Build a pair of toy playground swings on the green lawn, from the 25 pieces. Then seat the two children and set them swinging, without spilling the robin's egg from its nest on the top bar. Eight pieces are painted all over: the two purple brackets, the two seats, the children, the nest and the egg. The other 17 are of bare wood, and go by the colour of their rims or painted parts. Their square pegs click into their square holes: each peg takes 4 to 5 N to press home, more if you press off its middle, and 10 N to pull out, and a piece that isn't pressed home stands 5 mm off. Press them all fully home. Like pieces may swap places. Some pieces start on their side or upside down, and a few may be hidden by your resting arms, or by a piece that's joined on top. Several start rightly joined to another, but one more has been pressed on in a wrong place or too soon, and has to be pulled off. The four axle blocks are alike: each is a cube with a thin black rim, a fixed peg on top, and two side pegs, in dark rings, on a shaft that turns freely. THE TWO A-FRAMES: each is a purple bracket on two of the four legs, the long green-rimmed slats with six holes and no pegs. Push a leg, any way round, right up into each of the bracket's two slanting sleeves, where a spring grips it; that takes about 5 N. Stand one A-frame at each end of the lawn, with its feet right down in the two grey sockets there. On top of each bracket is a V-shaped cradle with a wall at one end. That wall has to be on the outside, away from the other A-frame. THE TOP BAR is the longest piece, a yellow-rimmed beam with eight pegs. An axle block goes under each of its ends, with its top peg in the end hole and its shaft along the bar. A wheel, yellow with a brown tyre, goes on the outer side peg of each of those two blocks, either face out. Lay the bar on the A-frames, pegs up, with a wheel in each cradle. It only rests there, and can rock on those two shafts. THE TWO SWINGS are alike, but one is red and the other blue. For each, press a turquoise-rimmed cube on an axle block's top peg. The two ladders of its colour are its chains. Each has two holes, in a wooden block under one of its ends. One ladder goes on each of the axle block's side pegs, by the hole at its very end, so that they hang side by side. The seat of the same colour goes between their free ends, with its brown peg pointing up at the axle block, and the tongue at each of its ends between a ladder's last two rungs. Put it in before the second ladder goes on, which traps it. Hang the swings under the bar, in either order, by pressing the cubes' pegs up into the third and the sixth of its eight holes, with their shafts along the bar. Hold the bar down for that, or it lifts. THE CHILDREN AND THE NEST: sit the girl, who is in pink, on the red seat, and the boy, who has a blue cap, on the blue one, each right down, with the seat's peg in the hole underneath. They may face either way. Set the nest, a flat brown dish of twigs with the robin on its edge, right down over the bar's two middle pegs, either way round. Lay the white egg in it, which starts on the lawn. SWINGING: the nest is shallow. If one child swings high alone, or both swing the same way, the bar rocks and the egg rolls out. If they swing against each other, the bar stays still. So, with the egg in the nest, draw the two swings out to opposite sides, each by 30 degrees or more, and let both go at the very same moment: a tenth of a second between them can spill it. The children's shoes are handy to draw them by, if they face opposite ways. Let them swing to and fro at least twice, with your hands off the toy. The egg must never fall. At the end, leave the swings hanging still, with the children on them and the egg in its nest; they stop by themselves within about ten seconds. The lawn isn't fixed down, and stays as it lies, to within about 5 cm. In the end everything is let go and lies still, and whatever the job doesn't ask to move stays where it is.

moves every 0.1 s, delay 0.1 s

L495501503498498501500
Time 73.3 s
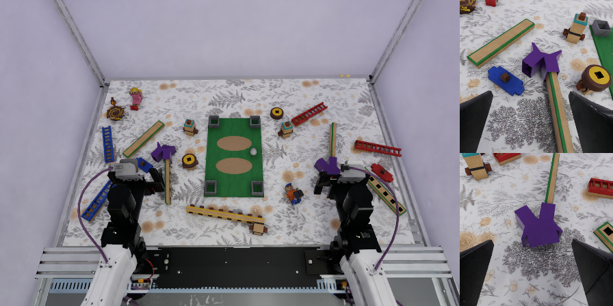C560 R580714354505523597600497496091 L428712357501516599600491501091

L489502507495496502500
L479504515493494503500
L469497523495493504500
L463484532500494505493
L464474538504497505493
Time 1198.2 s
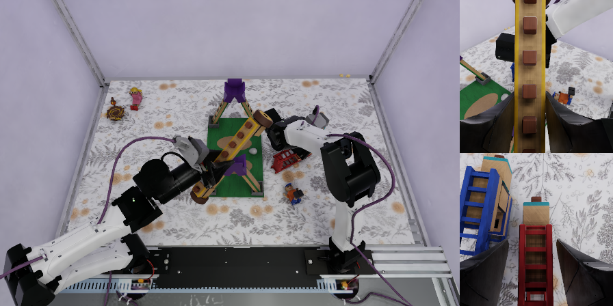C560 R567722386574552543549501413055 L496665342581496559559498419031

R509506499499500497500
R509505498499501497500
R509505498498501497500
R509505497498501497500
R509504497498501497500
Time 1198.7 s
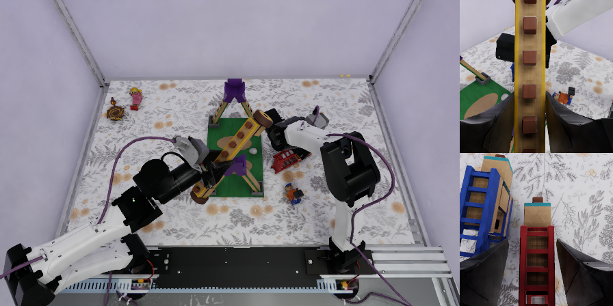C560 R567723387574552543549501413055 L496665342581496559559498419031

R509503498499501497500
R509503498499501497500
R509503498499501497500
R509503498499501497500
R509503498499501497500
R508503497
R506503498
R503502499
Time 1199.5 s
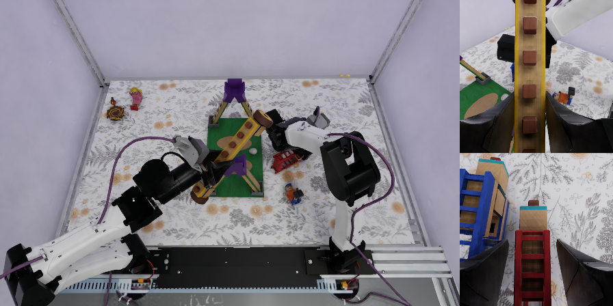C560 R569723386576550542549499413055 L496665342581496559559498419031

hold
hold
hold
hold
R499501500499499500460
R498501500499499500460
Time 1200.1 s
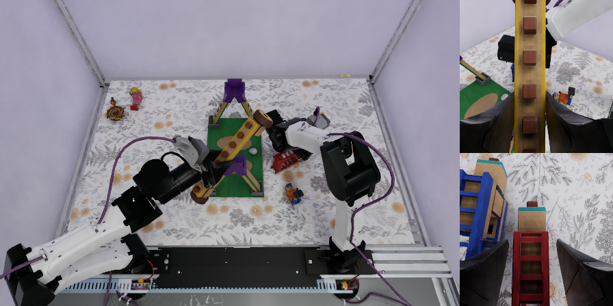C560 R569723386576550542549498413044 L496665342581496559559498419031

R498501500500499501460
R496502500500500502469
R496502500500500502469
R497502499500500502469
R497502499
R497502500
R497502500
R497502499
R497502499
R497502499
R497502499
R497502499
R497502499
R497502499
R497502499
R497502499
R497502499
R498502500
R499502500
R499502500
R498502500
R498502500
R498502500
R498502500
R498502500
R498494499 L500500499497497499490
R498487499 L500500499494495498490
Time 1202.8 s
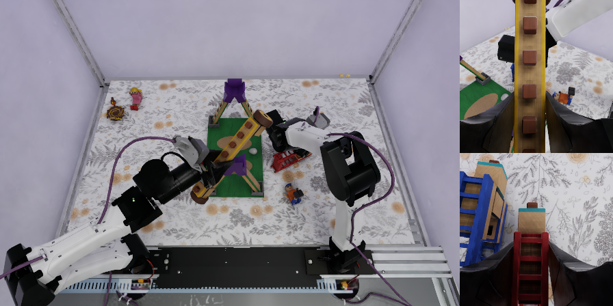C560 R569723386576549542549499413032 L496665342580496559559498420031

R499475499499499503490 L497500502488490495490
R501463500499499505490 L494500505484487493490
R502458500498495512490 L489500509480483492490
R501453501499491517490 L486497511479481491490
R503457499499487521490 L483494514479480490490
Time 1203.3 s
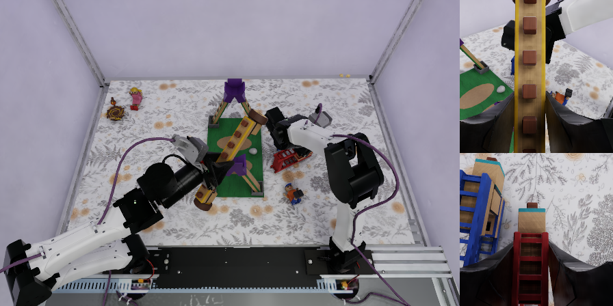C560 R569717385571557541551499414032 L495667342572501569568482429031

R501465498498483522490 L481495516479479490490
R496477496497480521490 L479500517478480491490
R491483498497477521490 L480503516477480491490
R487484500499476521490 L479506516477481492490
R484481501502474521490 L477507517477480492490
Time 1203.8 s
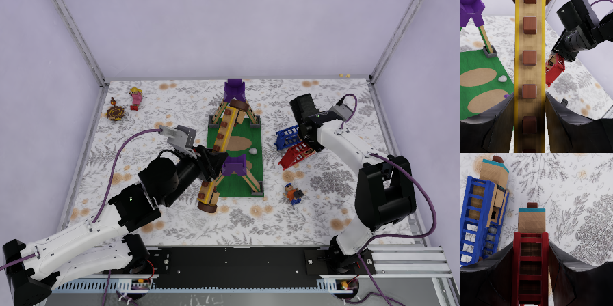C560 R572710381547575546562508422032 L490665347557510582577459452031

R481479503505474520490 L475508518477480492490
R479478505507473520490 L475509517477480492490
R476478507508472519490 L475510516477481491490
R474478508510471518490 L475511515477481491490
R471478508511470517490 L475512515477481491490
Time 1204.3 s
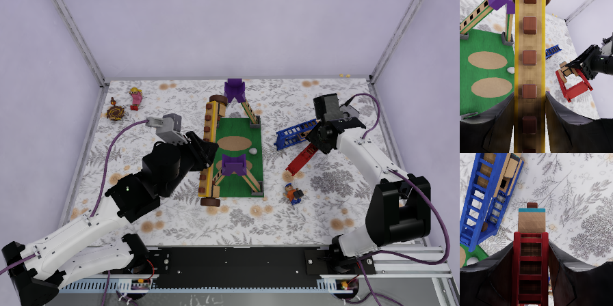C560 R568709378516584552576523439032 L482668354540526588579442482031

R469476509513470517490 L475512514477481492490
R468474510515470517490 L475513513477481492490
R467473511517470516490 L475514512477482491490
R465472511519470515490 L476515511477483491490
R463471512520470515490 L477516510477483491490
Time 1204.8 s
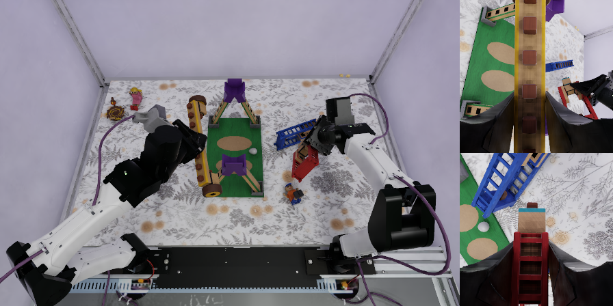C560 R559709377485582555583541462032 L473671361522544587573433515031

R460470513521470515490 L478516509476484491490
R459469513522470515490 L478516508476484490490
R458469513523470514490 L478517507476484490490
R457471513524470514490 L478517506477484490490
R455473512524470513490 L480518505476484490490
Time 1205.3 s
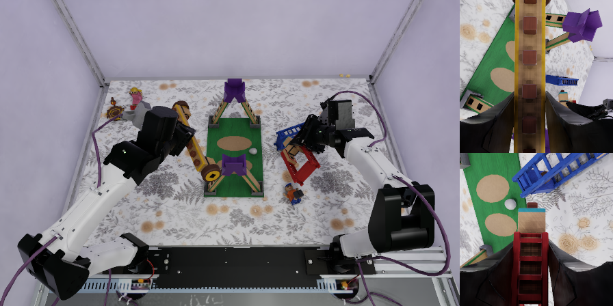C560 R548706378457570557582557492032 L465676368510561578558432545031

R454475512524470513490 L480518505476484490490
R451474511525470513490 L480518505476484490490
R450473511526470513490 L480518503476484489490
R450472511527470513490 L480519502476484489490
R450471510528471512490 L481518501476483489490
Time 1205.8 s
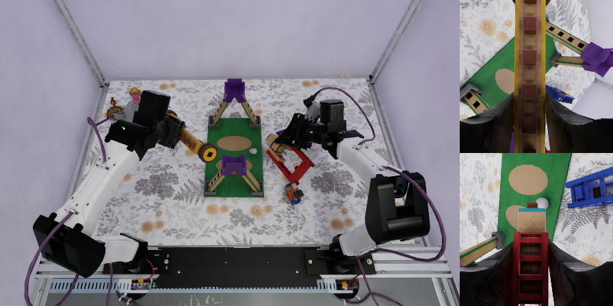C560 R534705381434555551572566522032 L457682375504577564538440570031

R449470509529471512490 L482518500475483490490
R449468509530471512490 L483518499475483490490
R449467509530472513490 L484519497475483489490
R449465510531472513490 L484519495474483489490
R448460512533473513490 L485519493474483489490
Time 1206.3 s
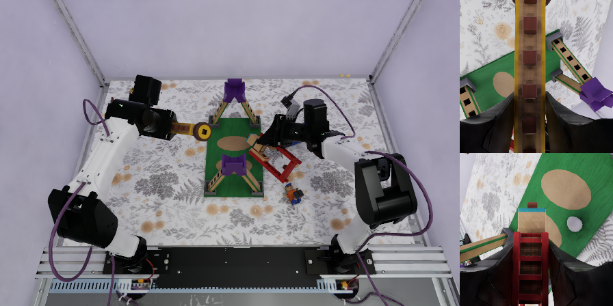C560 R518707382417540538555567549032 L450689381502589546516455588031

R448455513535473514490 L486518493474483489490
R448454512536473514490 L487517490474482488490
R449456510536474514490 L489516488473482488490
R450458509535474513490 L491513486472482488490
R450459507535474513490 L494511484472482488490
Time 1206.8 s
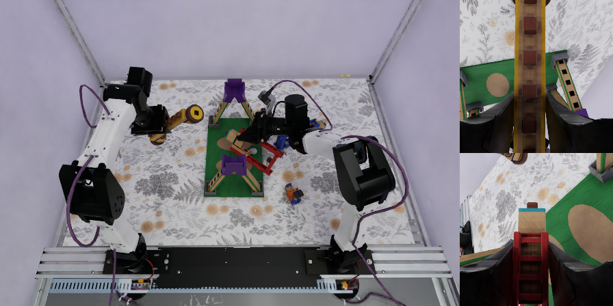C560 R501704386405522523532558575032 L445695386506596526492474596031

R452459506535475513490 L497508481474484489490
R453460504535475513490 L499505477475486490490
R455461502535476513490 L501501476480490492490
R456462501535476513490 L501499475484493494490
R460463499534477513490 L501499476486495496490
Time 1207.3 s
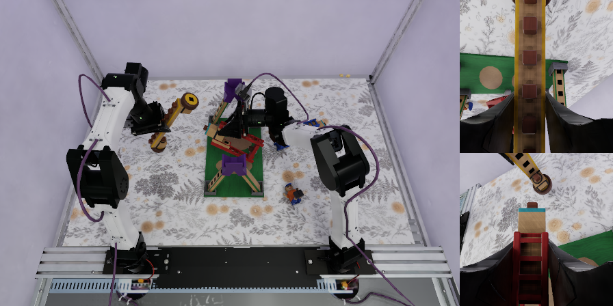C560 R483700389400509503506538592032 L443697387511598514478489597031

R464465498532478513490 L500499477488497497490
R474468496528482511490 L500499478488497497490
R479469495526484510490 L500499479489498497490
R483470494525485509490 L500499479489498497490
R483470495524486509490 L500499480489498497490
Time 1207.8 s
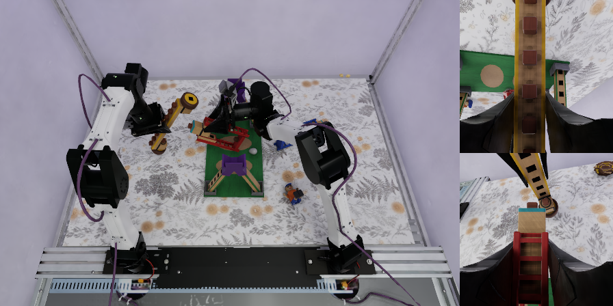C560 R473696390401502485486519597032 L444697387512599513477490597031

R486473494522488508490 L500499480489498497490
R488476493517491507490 L500498480489498497490
R489477493514493506490 L500499480489498497490
R488476495513495506490 L500499480489498497490
R488475495512496506490 L500499480489498497490
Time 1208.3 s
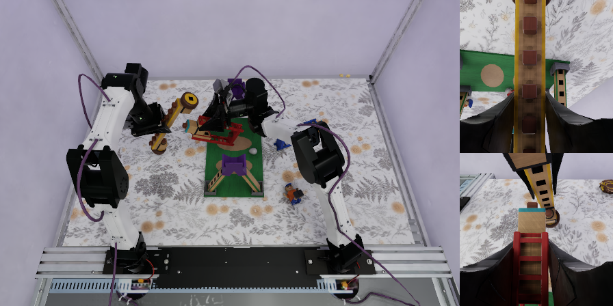C560 R470693389402500478478510597032 L444697387512599513477490597031

R488476496512496505490 L500499480489498497490
R491477497511497505490 L499499480489498497490
R493478498511497505490 L499499480489498498490
R495481498509497504490 L499499480489498498490
R496482499509497504490 L500499480489498498490
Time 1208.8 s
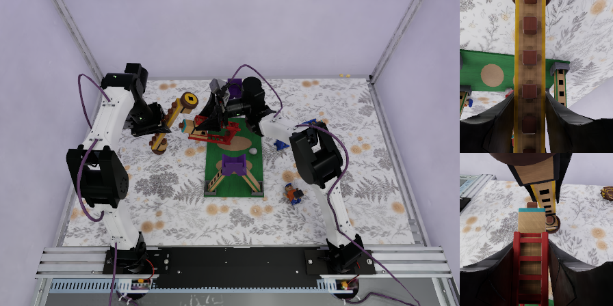C560 R468692388403500477477508597032 L444697386512599512476491597031

R496482498509497504490 L500499480489498498490
R496482498509497504490 L500499480490498498490
R496482498509497504490 L499499480489498498490
R496482498509497504490 L500499480490498498490
R496482498509497504490 L500499480490498498490
R496482498509497504490 L500499480490498498490
R496482498509497504490 L500499480490498498490
R496484498508498504490 L500499480490498498490
R497489498506498503490 L500499481490498498490
R499493498504499502490 L499499483491499498490
R500494499504499502490 L499500486492499498490
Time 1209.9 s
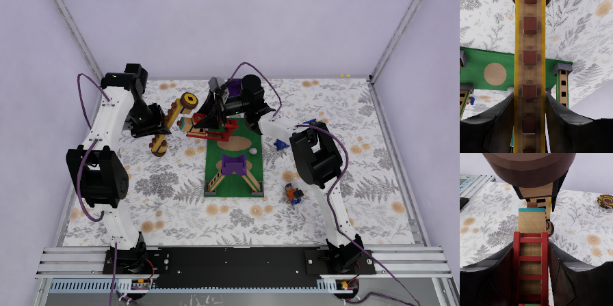C560 R467689388403499475475502597032 L444697385513599510475494597031

R500494500503500502490 L499502487493499499490
R500494500503500502490 L500502488493500499490
R500494500503500502490 L500502489494500500490
R500495500 L500502489494500500490
R500495500 L500503489494500500490
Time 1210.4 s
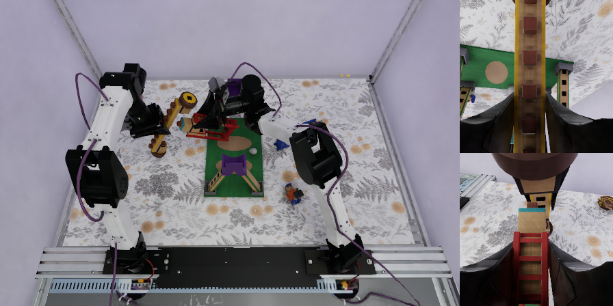C560 R467688388403498475475501597032 L444696384514599509475495597031

R500495500 L500503489494500500490
R500495500 L500503489494500500490
R500495500 L500503489494500500490
R500495500 L500503489494500500490
R500495500 L500503490494500500490
R500495500 L500502493496500500490
R500496500 L500501496
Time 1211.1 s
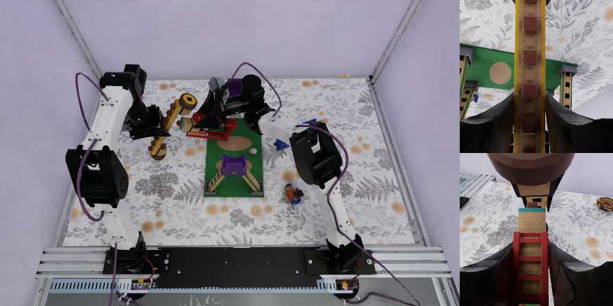C560 R467688388403498475475500597032 L443697382513599505475499597031

R500497500
R500498500
hold
hold
hold
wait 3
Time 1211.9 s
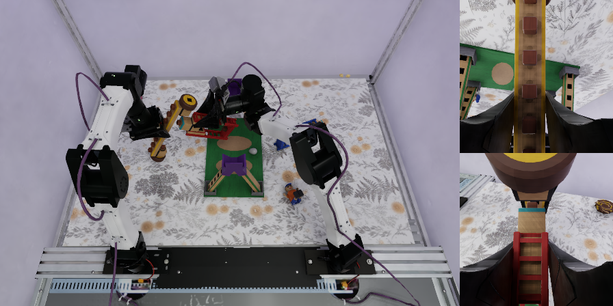C560 R467687388403498474474498597032 L443697382513599504475500597031

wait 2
R500500500499501500490
R500500500498502501490
R500500500496504503490
R499501500495505505490
R499504500493508507490
R498507501491509508490
R498509502491510508490
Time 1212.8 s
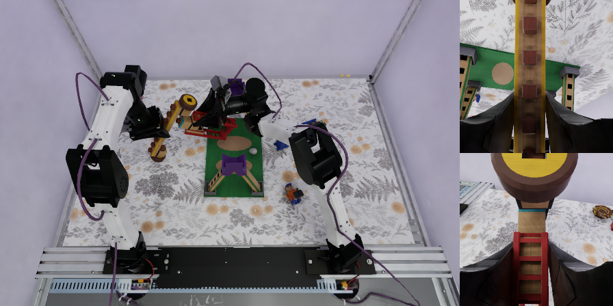C560 R467685387403491478478499597032 L444697382513599504475500597031

R498509504491510508490
R496507504492508505490
R495506504494506503490
R495507504495505502490
R497508504495505501490
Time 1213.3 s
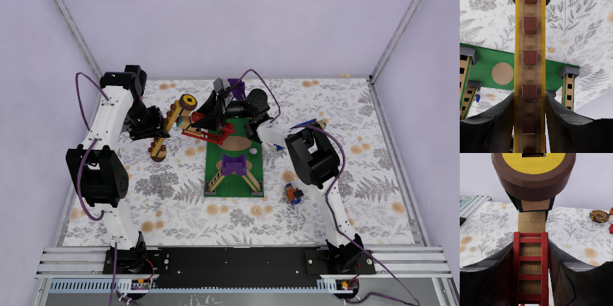C560 R465684386403485482482502598032 L444697382513599504475500597031

R498509505495505501490
R499510505496504500490
R499510505496504500490
R499510505496504500490
R499510505496504500490
R499510505496504500490
R499510505496504500490
R499510505496504500490
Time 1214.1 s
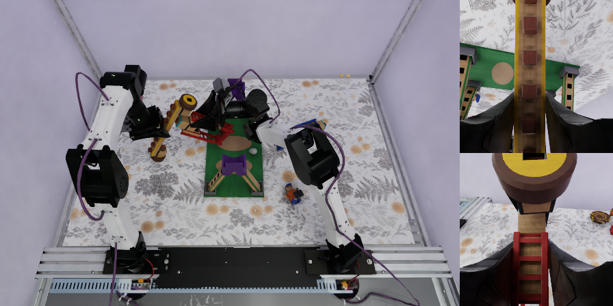C560 R465684386403484483482503598032 L443697382513599504475500597031

R499510505496504500490
R499509503497503500490
R500507502
R500504500
R500503499
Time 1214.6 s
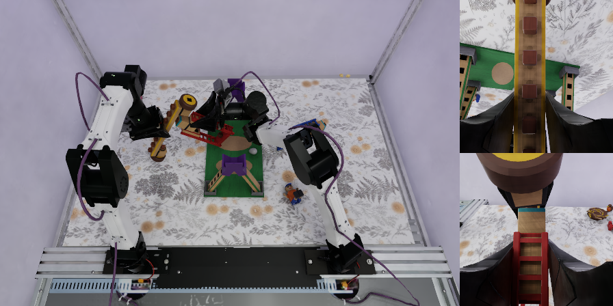C560 R465686388402484487486505599032 L443697382513599504475500597031

R500503499
R500503499
R500503499
R500503499
R500503499
R501503499
R500503499
R500502499
hold
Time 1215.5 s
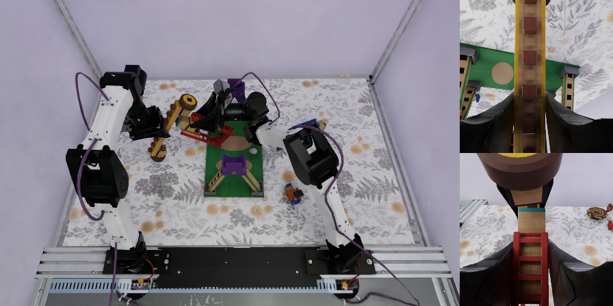C560 R465687388402484487486506599032 L443697382513599504475500597031

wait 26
R500499500
R499499500
R497498500
R496497499
R495496499
R495495499
R495495501
R495494502
R495493503
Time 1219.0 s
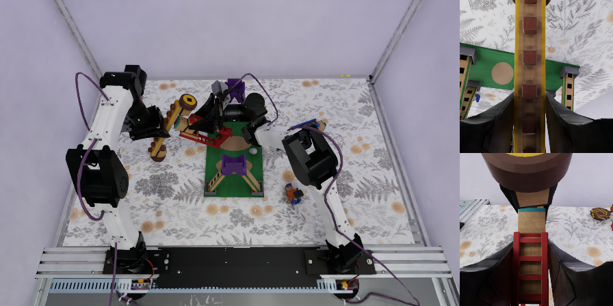C560 R464687386402484486485506599032 L443697382513599504475500597031

R495492503
R496492503
R496491503
R497491503
R497491504
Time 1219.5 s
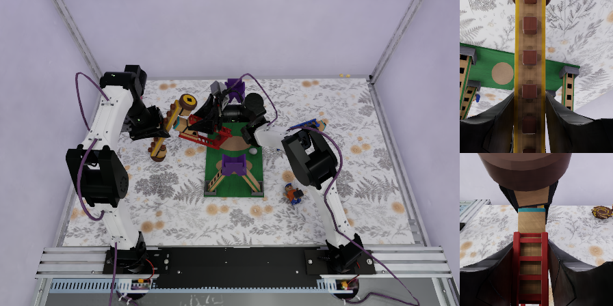C560 R463687386402484486485508599032 L443697382513599504475500597031

R497491503
R497491503
R497491504
R497491504
R497491503
R497491503
R497491504
R497491503
R497491503
R497491503
R497491503
R497491503
R497491503
R498492503
R500494503
R500494502
R500494502
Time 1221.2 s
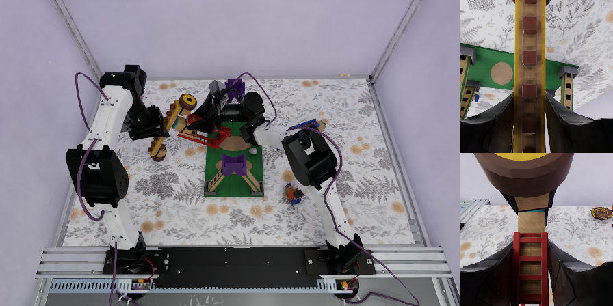C560 R462687386402485486485507599032 L443697382513599504474499597031

R500494502
R500494502
R500494502
R500494502
R500494502
R500494502
R498491499504498500490 L503501500
R495487495507496499490 L506501501500502499490
R497487498508495498490 L505501501
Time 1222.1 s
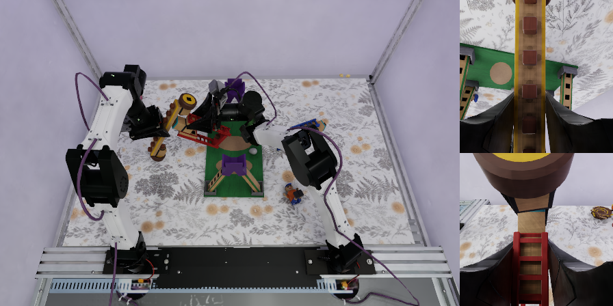C560 R462687387402486486485507599032 L443697382513599505473499596031

R499487500509494497490 L505501501
R500486500510494497490 L506501500
R500486499510493497490 L506501500
R500487499511493497490 L506501500
R500487499511493497490 L506501500
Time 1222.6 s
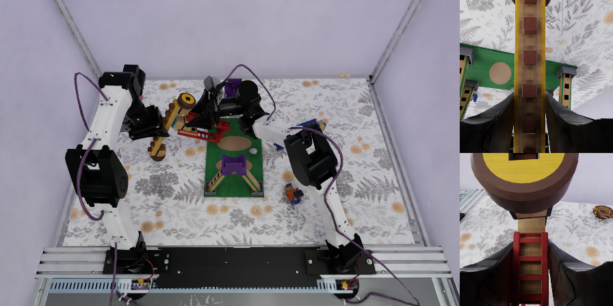C560 R461685387402493479479502598032 L443697382514599505473499596031

R501488499510494498490 L505501500
R501490498508496500490 L505501500
R496486493508496502490 L506503500
R492482489508496504490 L508504501499502499490
R491482489507496504490 L509504501
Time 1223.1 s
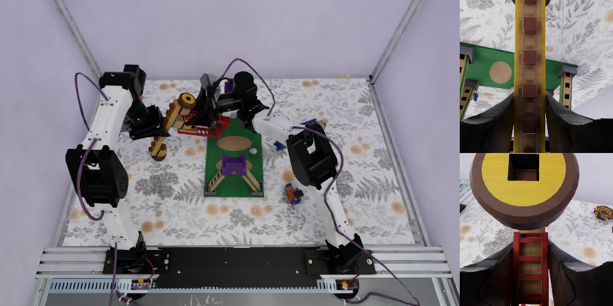C560 R461684388403498475475499597032 L443697382514599505474499596031

R490479487508496505490 L510504501499503498490
R488475484509496506490 L512505501499503498490
R487473482510495506490 L514506501499503497490
R486470481511495507490 L515506501499504497490
R486470481511495507490 L515506501499504497490
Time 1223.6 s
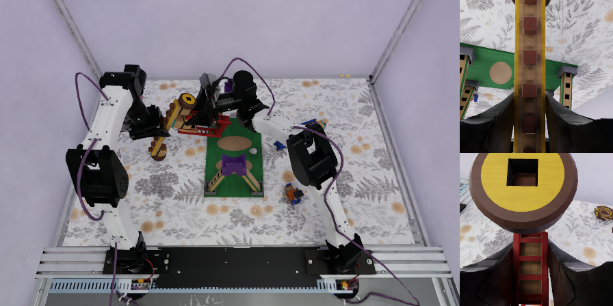C560 R461684388403498475475499597032 L443697382514599505474499596031

R486470481511495506490 L515506501499504497490
R486469480512495504490 L515506501499504497490
R488470483512494506490 L515506501499503497490
R489472485511494508490 L515506500498504497490
R489472484511494509490 L515506499498504497490
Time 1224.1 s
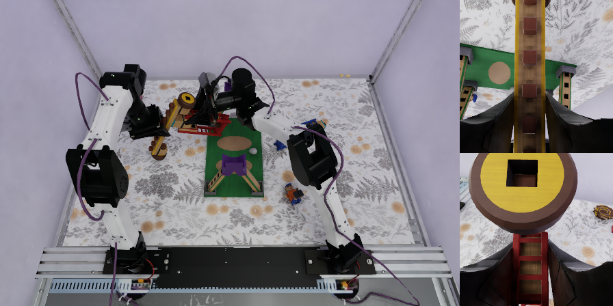C560 R460684388403499474474498597032 L443697383514599506474498596031

R488472482510495510490 L515506499498504497490
R487472480509496511490 L515506499498504496490
R487472479509496509490 L516506499498504496490
R488472479511496508490 L516506499498504496490
R488472480511496507490 L516506499498504496490
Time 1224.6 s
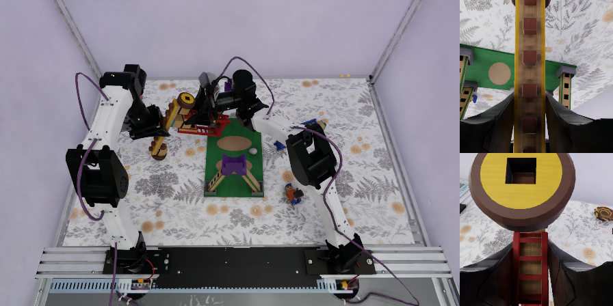C560 R460683388403498474474499597032 L443697383513599506474498596031

R488472480511496507490 L516506500498504496490
R488472480511496507490 L516506499498504496490
R488472480511496507490 L516506499498504496490
R488472480511496507490 L516506499498504496490
R488472480511496507490 L516506499498504496490
R488472480511496507490 L516506500498504496490
R488472480511496507490 L516506499498504496490
R490478481508496505490 L512505500499503498490
R492484482506495504490 L509504500499502499490
R495488485505496503490 L505503501499501500490
R498491488504496502490 L501502502500500500490
R500494489503496502490 L499502502500500501490
R501495490502497501490 L498502502
R502497491502497501490 L496501503500499502490
R503499492501497500490 L494501503
R505501493500497500490 L493500503501498503490
R506504494499497499490 L491500503501498503490
R507506495498497499490 L489500504501497504490
R507506495498497499490 L489500504501497504490
R507505495499497499490 L490500504501497503490
R507505495499497499490 L490499504501497503490
R507505495499497499490 L490499504501497503490
R507505495498497499490 L490499504501497503490
R507505494498497499490 L490499504501497503490
R507505494499497499490 L491499504501498503490
R506506494499497499490 L492499503501498503490
R507505495499497499490 L493499503501498503490
R507506495498497499490 L493499503501498503490
R507505495499497499490 L493499503501498503490
R507505495499497499490 L493499503501498503490
R507506495499497499490 L493499503501498503490
R507505494498497499490 L493499503501498503490
R507506494498497499490 L493499503501498503490
R507506494498497499490 L493499503501498503490
R507506494499496499490 L494500503
R507506494498496498490 L495501502
R507506493498496498490 L495501502
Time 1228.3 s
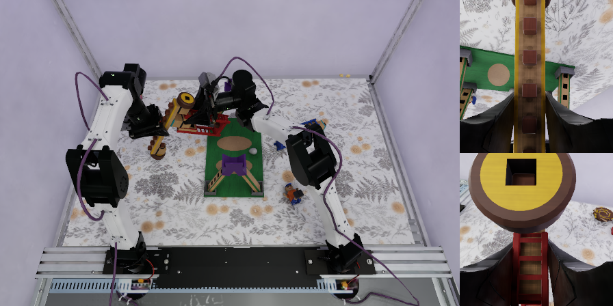C560 R460683388403498475475498597032 L443697383512599506474497596031

R507506493498496498490 L496501502
R507506493498496498490 L496501502
R508506493498496498490 L496501502
R508506493497496498490 L496501502
R508506493497496498490 L496501502
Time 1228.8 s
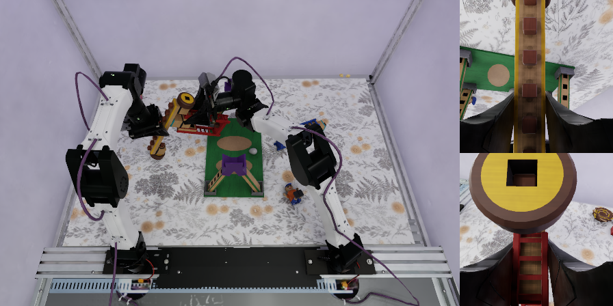C560 R460683388403498475475498597032 L442697383511599506473497596031

R507506493497496498490 L496501502
R507506493497496498490 L496501502
R507506492497496498490 L497501501
R508506492497495498490 L497501501
R508506492498495498490 L497501501
R508506492498495498490 L498501501
R510512495496496497490 L498498500501500499490
R511517497494497496490 L499496499
R512520498493497496490 L500495499
R512523499492497495490 L500494498501501498490
R512524499492497495490 L500493498
R512524499493496495490 L500494498
R512524500494495495490 L500494498
R511524497493496496490 L500494498
R509524496492496497490 L500494498
R509524496491498496490 L500494498
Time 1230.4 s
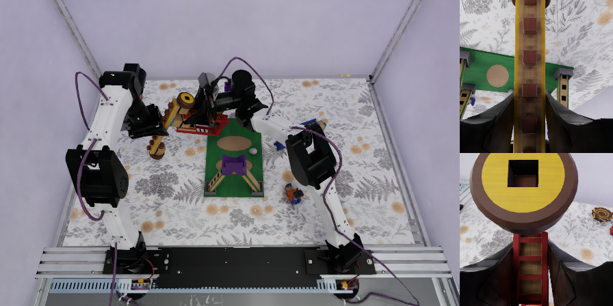C560 R460683388403498475475497597032 L442696383511599507473497596031

R510524495491498495490 L500494498
R512524497492498494490 L501495498
R514524499492497494490 L501494498501501497490
R514523500492497494490 L502494499501501497490
R514523499492497494490 L502494499501501497490
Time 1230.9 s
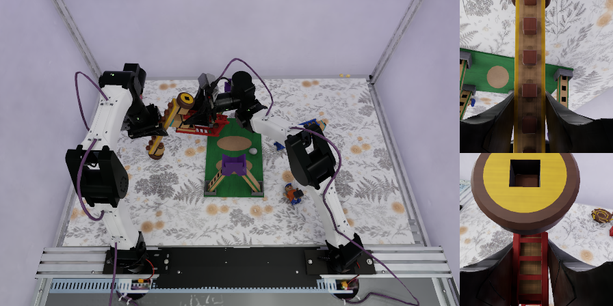C560 R459684388403497475475497597032 L442696383510599506473497596031

R514523499492497494490 L502494499501501497490
R514523499491497494490 L502494499501501497490
R514523499491497494490 L502494499501501497490
R514523499491497494490 L502494499501501497490
R514523499491497494490 L502494499501501497490
R514523499491497494490 L502495499501501497490
R514523500491497494490 L502495499502501497490
